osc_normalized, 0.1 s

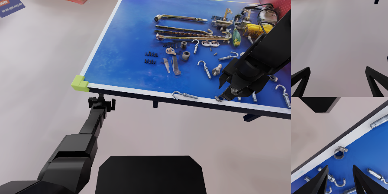R 451 -246 47, 4 0 -100, 72 70 3, 44. L 606 282 -289, 83 11 -55, 1 -98 -18, 99. Base. Camera 219 25 407, 50 0 -87, 0 -100 0

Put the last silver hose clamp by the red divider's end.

[0.022, 0.003, -0.033, 0.002, -0.021, -0.096, 0.11, 0.000, 0.000, 0.000, 0.000, 0.000, 0.000, -0.98, 0.000, 0.000, 0.000]
